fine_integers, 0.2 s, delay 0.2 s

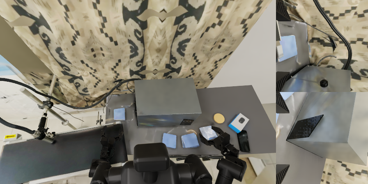R 271 -448 177, 76 33 -56, 40 -92 1, 108. L 368 228 145, 95 -16 -28, -16 -99 0, 108. Camera 6 36 1298, 49 -1 -87, -7 -100 -2
27140,-44759,17669,-25683,-5420,-13627,10780,36819,22758,14530,24277,-1959,18215,10780

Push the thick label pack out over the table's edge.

28992,-44333,17666,-25763,-5411,-13913,10780,36819,22758,14530,24277,-1959,18215,10780
